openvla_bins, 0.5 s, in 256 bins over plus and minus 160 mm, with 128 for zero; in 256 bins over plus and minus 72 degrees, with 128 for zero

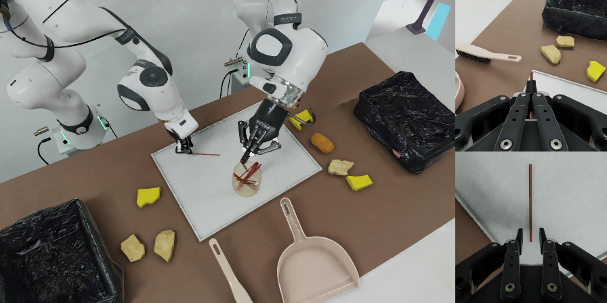R -132 -11 1080, 17 52 84, -6 85 -52, 27. L 45 19 819, -49 84 21, -78 -54 32, 2. Camera 961, 0 -52 -85

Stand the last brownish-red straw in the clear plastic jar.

128 135 138 128 128 128 79 133 140 158 130 130 127 0
